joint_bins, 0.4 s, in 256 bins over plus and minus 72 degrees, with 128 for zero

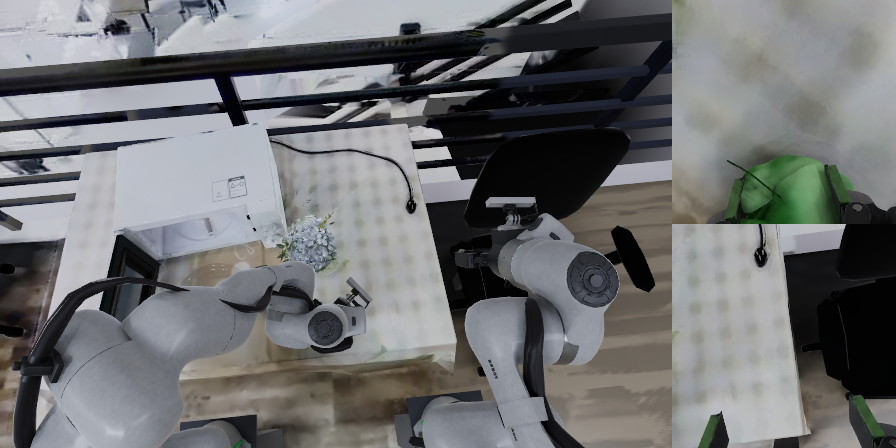R joints -3 -64 -8 -161 -4 125 -6, 343 -367 390, 46 1 -89, 1 -100 0, 87. L joints 7 13 -50 -149 66 159 -56, 306 -30 62, 27 -4 -96, -70 -69 -16, 58. Camera 68 -40 1167, 44 -2 -90, -9 -100 -2

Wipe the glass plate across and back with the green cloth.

128 128 128 128 128 128 128 254 132 99 111 116 62 136 174 52
